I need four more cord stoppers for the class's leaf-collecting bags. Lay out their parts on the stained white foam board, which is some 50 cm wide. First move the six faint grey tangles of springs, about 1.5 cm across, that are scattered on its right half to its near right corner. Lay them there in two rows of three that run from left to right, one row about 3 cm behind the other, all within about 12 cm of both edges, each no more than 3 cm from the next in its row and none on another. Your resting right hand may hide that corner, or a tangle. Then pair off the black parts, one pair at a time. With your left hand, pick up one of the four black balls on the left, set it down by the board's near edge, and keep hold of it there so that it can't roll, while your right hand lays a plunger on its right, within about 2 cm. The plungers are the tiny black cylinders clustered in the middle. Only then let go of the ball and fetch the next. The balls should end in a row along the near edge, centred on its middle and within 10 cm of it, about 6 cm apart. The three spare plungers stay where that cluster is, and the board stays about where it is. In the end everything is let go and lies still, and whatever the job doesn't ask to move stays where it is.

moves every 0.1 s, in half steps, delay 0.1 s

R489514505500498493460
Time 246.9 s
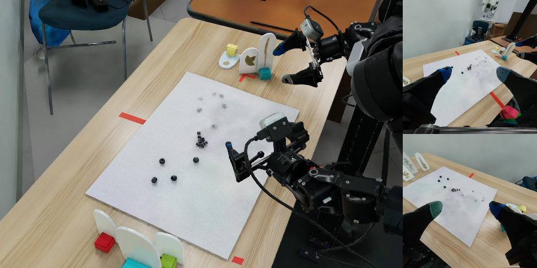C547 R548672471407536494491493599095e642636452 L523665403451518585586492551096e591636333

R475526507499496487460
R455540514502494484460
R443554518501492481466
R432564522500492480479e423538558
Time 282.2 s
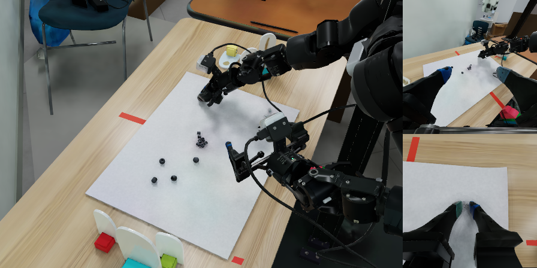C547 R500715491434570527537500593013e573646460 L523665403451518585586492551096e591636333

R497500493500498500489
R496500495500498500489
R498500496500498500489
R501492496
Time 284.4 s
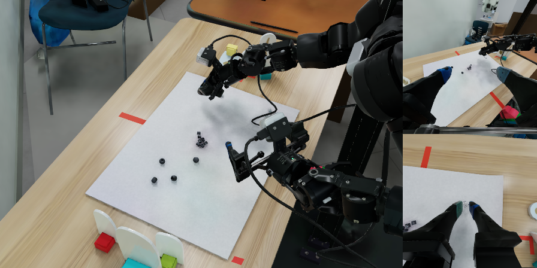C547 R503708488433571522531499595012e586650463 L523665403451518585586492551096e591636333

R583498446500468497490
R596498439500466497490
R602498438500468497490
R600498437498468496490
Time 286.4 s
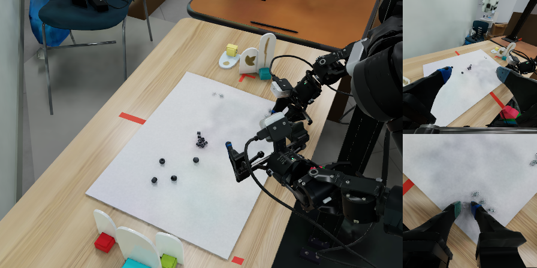C547 R549714461438576480469499595018e625643469 L523665403451518585586492551096e591636333

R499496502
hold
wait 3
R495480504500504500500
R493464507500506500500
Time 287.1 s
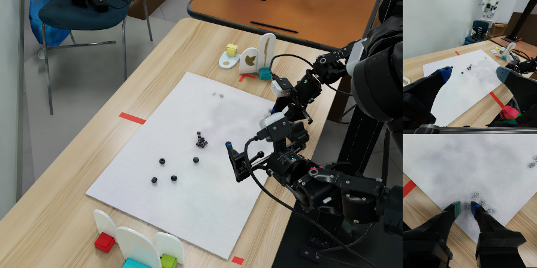C547 R549713461438576480469500595018e625643469 L523665403451518585586492551096e591636333

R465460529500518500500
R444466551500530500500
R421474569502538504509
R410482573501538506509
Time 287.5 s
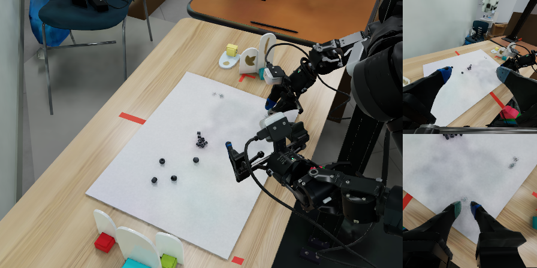C547 R541706470437577492488500599021e621644469 L523665403451518585586492551096e591636333

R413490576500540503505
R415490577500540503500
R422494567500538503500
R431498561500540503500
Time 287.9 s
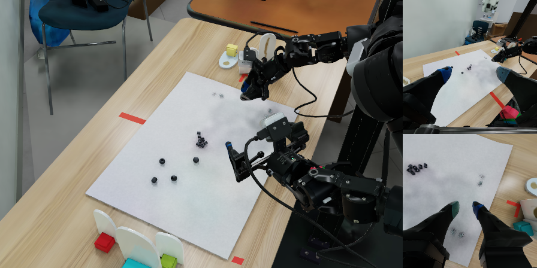C547 R527706483436577509513500599026e610650467 L523665403451518585586492551096e591636333

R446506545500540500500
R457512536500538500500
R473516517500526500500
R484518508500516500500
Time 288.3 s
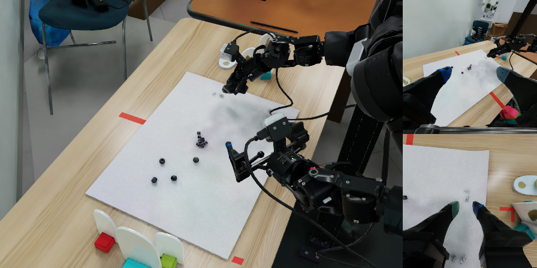C547 R517708492441577526540500591026e598652464 L523665403451518585586492551096e591636333

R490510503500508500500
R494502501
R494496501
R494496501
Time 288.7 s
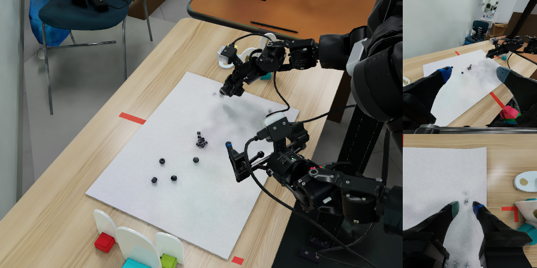C547 R517710492443577528544499590026e595653463 L523665403451518585586492551096e591636333

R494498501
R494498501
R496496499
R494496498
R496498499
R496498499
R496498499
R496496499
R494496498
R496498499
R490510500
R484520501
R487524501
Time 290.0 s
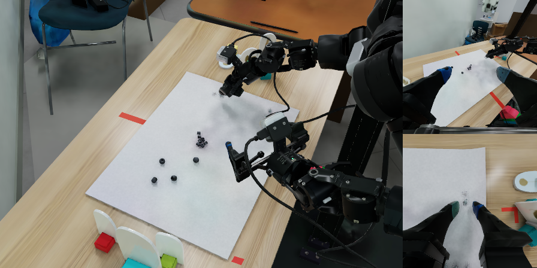C547 R516712493443577529545500589026e593653462 L523665403451518585586492551096e591636333

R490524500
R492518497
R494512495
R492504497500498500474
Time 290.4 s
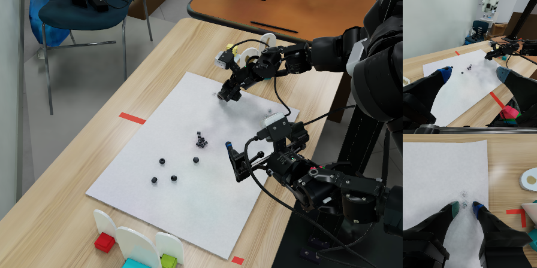C547 R515715494443577529545500589026e590652462 L523665403451518585586492551096e591636333

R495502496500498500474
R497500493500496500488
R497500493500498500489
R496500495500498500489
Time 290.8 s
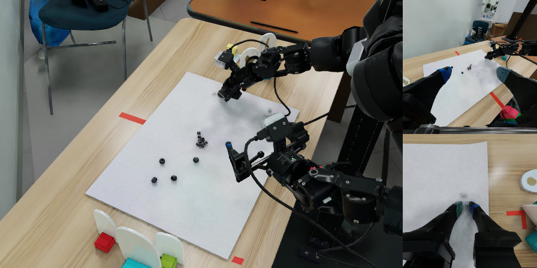C547 R515715494442576529545500589012e590652462 L523665403451518585586492551096e591636333

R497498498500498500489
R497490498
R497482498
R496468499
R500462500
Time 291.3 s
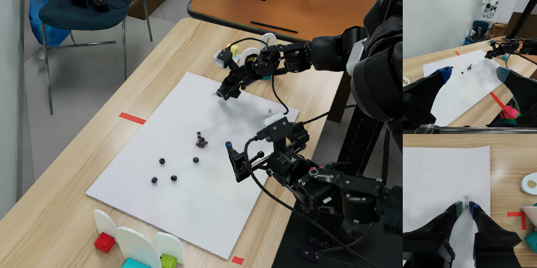C547 R514713493442576528544500590012e591652462 L523665403451518585586492551096e591636333

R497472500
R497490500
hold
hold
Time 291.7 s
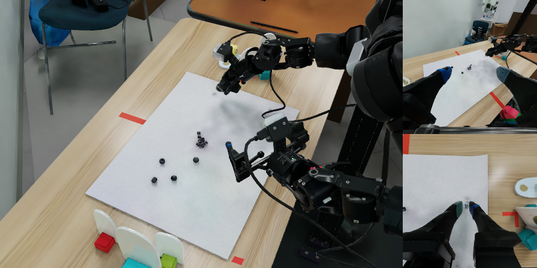C547 R514708493441576528543500590012e594652463 L523665403451518585586492551096e591636333

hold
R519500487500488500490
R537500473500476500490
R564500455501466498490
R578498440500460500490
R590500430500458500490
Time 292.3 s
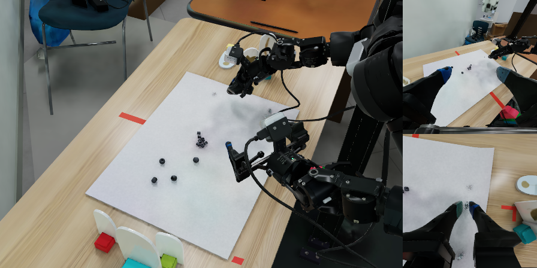C547 R525708486437576516524499597012e606651465 L523665403451518585586492551096e591636333

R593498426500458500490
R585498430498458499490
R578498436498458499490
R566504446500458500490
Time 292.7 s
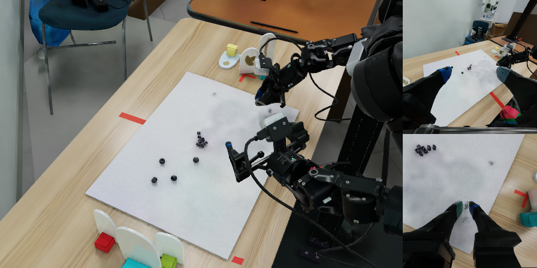C547 R540708475435576499498499600012e621646468 L523665403451518585586492551096e591636333

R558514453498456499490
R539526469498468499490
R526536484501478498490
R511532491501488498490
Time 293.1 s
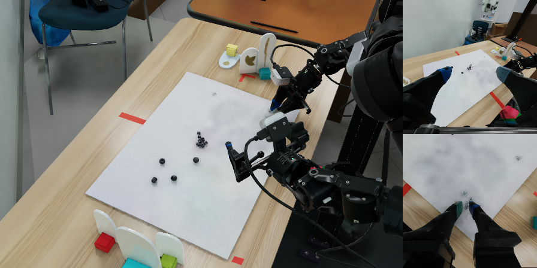C547 R551712467438576482471499596012e626641471 L523665403451518585586492551096e591636333

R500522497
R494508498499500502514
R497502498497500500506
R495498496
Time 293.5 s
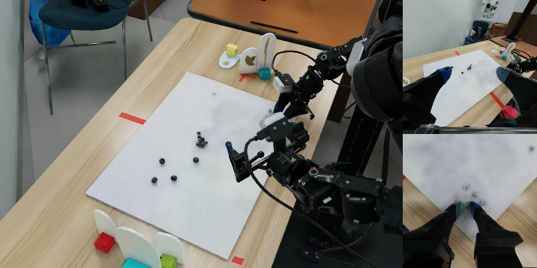C547 R552715467439577481469499595020e625642471 L523665403451518585586492551096e591636333

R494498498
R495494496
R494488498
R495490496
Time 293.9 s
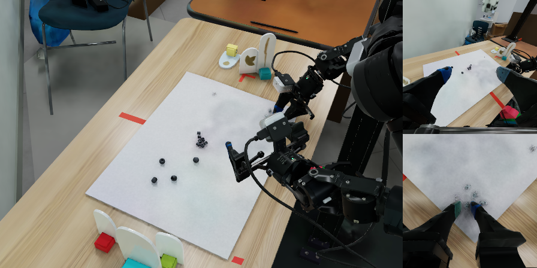C547 R551714467439576480469500595018e625642471 L523665403451518585586492551096e591636333

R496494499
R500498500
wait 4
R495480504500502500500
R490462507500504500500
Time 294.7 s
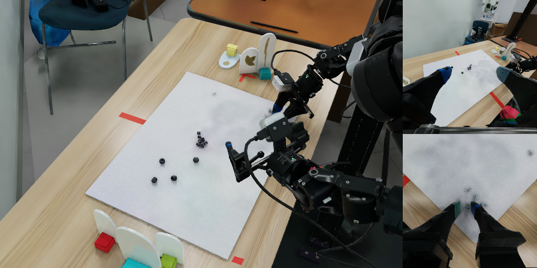C547 R551713466439576480469500595018e625641471 L523665403451518585586492551096e591636333

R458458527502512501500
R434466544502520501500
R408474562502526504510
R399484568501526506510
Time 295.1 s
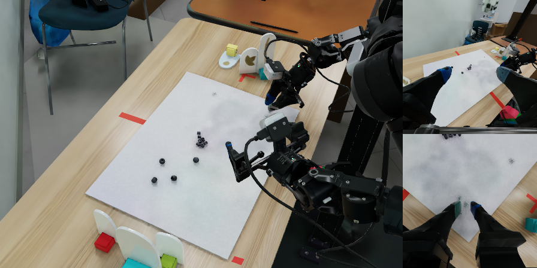C547 R543707472438577486479500598020e622642472 L523665403451518585586492551096e591636333

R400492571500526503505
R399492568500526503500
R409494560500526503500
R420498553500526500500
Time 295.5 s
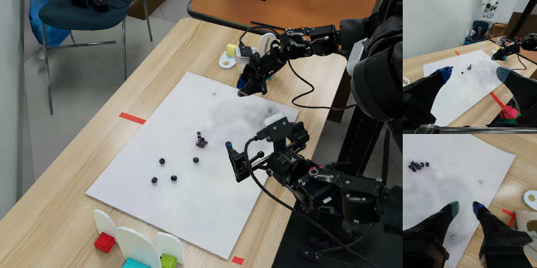C547 R522705488435576500501500600027e605648471 L523665403451518585586492551096e591636333

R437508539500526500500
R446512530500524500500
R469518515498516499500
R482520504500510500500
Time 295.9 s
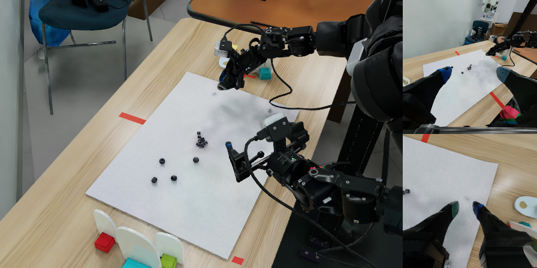C547 R513707494436576510516501599027e594649470 L523665403451518585586492551096e591636333

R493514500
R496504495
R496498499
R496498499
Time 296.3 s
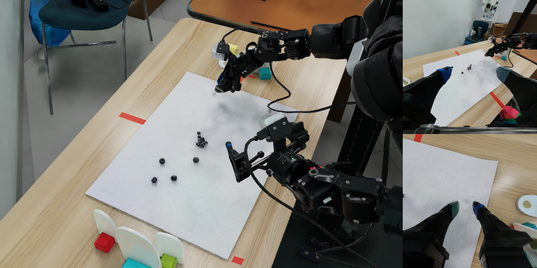C547 R512709494437576512519501598027e590649468 L523665403451518585586492551096e591636333

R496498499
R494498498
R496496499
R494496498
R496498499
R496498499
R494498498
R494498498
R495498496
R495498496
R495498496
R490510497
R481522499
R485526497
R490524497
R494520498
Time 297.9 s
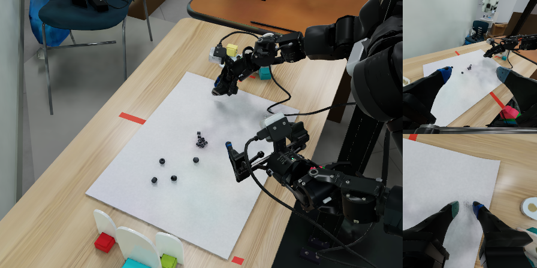C547 R510713495436576513520500598027e586648468 L523665403451518585586492551096e591636333

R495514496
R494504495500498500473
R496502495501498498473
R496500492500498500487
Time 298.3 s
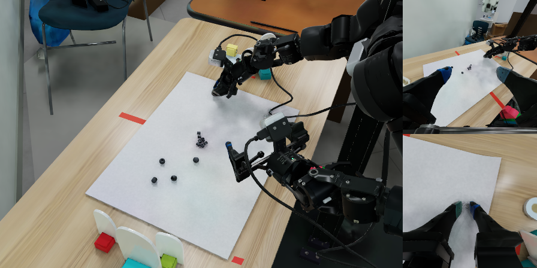C547 R510715496436576514520500598014e583648467 L523665403451518585586492551096e591636333

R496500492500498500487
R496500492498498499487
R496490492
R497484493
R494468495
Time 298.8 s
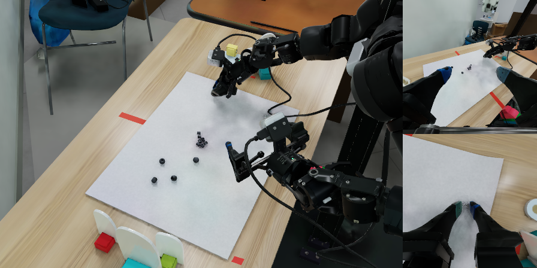C547 R509714494437576512519500598014e584648467 L523665403451518585586492551096e591636333

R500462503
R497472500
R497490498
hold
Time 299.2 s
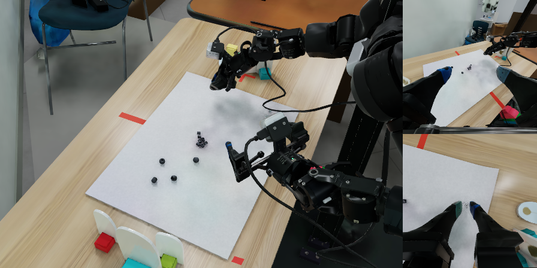C547 R508708494436576512518500598014e587648468 L523665403451518585586492551096e591636333

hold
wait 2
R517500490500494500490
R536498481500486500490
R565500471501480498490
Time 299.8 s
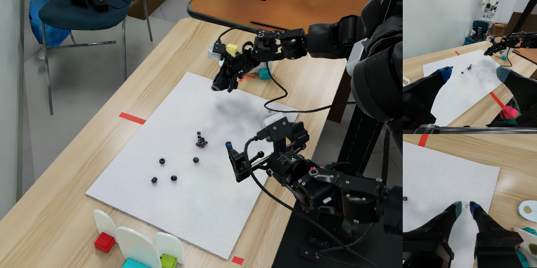C547 R512708492436576509515500599014e593649469 L523665403451518585586492551096e591636333

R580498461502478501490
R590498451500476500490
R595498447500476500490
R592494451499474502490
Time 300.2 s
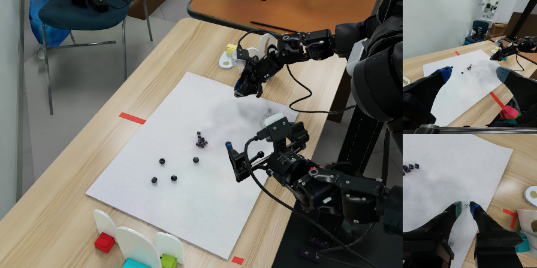C547 R527708486435576501501499600014e608648470 L523665403451518585586492551096e591636333

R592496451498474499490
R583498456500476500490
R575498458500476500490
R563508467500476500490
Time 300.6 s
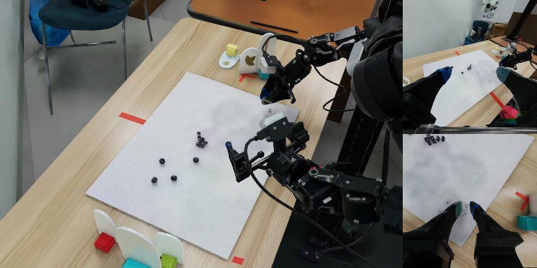C547 R544708477436576490484500599014e623642472 L523665403451518585586492551096e591636333

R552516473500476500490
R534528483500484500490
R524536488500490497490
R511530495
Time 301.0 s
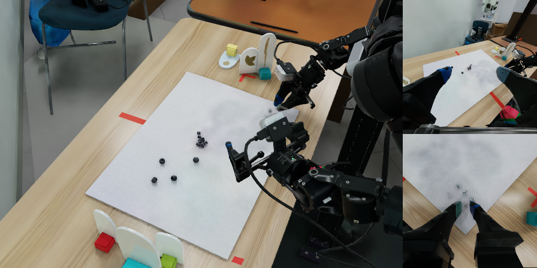C547 R554712473438576482470499596014e627639473 L523665403451518585586492551096e591636333

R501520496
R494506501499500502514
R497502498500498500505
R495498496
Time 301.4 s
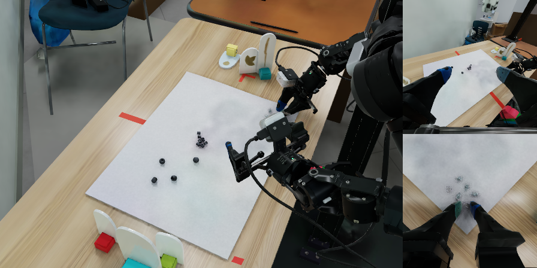C547 R554715472439577481470500595022e626640472 L523665403451518585586492551096e591636333

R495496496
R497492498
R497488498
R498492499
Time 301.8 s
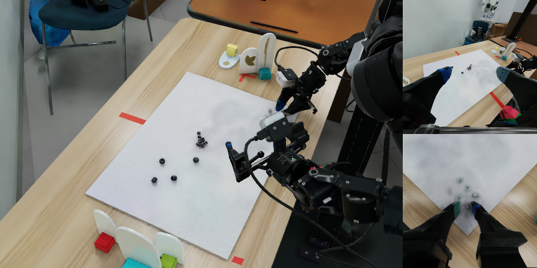C547 R554714472439576480469500595019e626640472 L523665403451518585586492551096e591636333

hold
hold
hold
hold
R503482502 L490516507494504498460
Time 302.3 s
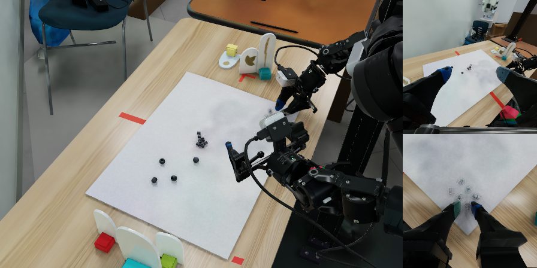C547 R554714472438576480469499595019e627639473 L523665403451518585586492551096e590637334

R508464503 L479534515487508498460
R474460491499498504500 L463556527481512496460
R439466476498496506500 L456570537479514495465e413540508
R405474464496496509500 L446580540479514495477e403540519
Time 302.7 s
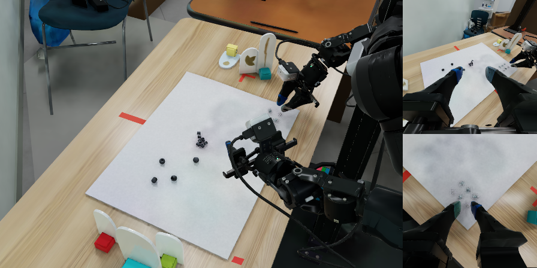C547 R551708471439576480468500595019e625639473 L516675408458530586589495545034e581643336

R390484460497494510500 L442588542479514495492
R389492459496494509500 L440588543478514496500
R391494463497494508500 L441588544477514494500
R393494464500494507500 L446580540477514494500e411516554
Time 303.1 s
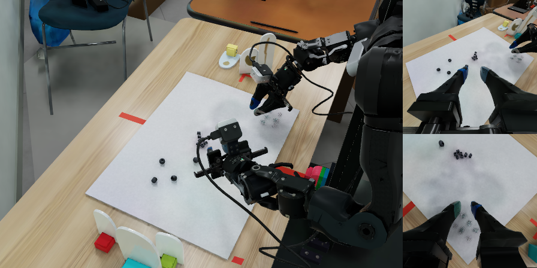C547 R532706464435572476466501594019e615646470 L506691415467543584593498538027e565649343

R394494463498494506500 L453572538479514495500e413504553
R407496465498494506500 L465560529476514495500
R417498472498494506500 L474550526476514495500
R438508477498494506500 L485534521485512497500
